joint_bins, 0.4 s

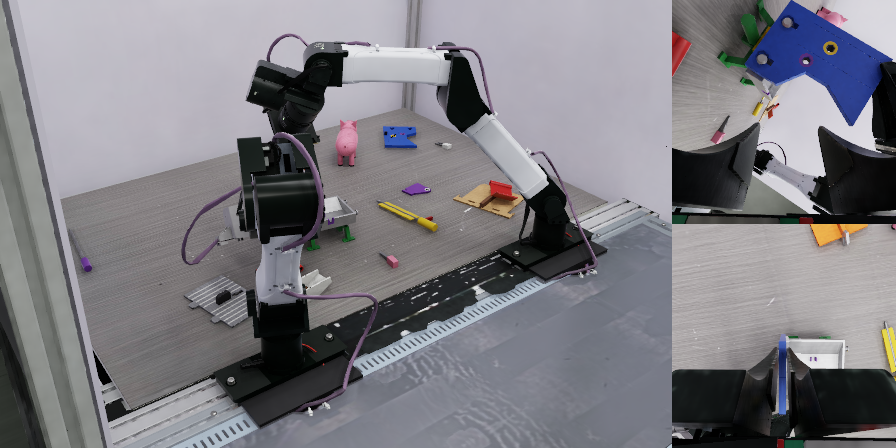R joints 59 133 136 -72 43 60, 342 82 171, 72 -12 -69, -16 -99 1, 8. L joints -25 61 13 20 19 -99, 236 95 113, 62 -65 -44, 52 -7 85, 65. Camera -726 720 745, 71 -50 -50, -58 -82 0

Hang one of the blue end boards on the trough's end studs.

126 117 108 139 127 125 0 128 128 128 128 128 128 186
